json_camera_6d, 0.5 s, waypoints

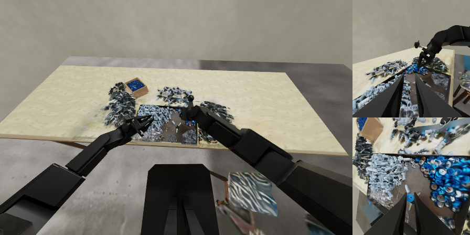R 34 -11 615, -48 7 88, 88 10 47, 15. L -133 3 520, 80 -52 29, 60 70 -39, 23. Base. Camera 614, 0 -50 -87
{"right": {"position": [0.034, -0.011, 0.615], "rotation": [0.057, -0.992, 0.114, 0.876, 0.105, 0.470], "gripper": 0.015}, "left": {"position": [-0.133, 0.003, 0.520], "rotation": [-0.001, -0.484, -0.875, 0.600, 0.700, -0.388], "gripper": 0.023}, "base": [0.000, 0.000, 0.000]}

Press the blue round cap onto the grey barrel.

{"right": {"position": [0.032, -0.030, 0.590], "rotation": [0.088, -0.968, 0.234, 0.667, 0.232, 0.708], "gripper": 0.000}, "left": {"position": [-0.112, 0.006, 0.520], "rotation": [0.000, -0.486, -0.874, 0.599, 0.699, -0.389], "gripper": 0.025}, "base": [0.000, 0.000, 0.000]}
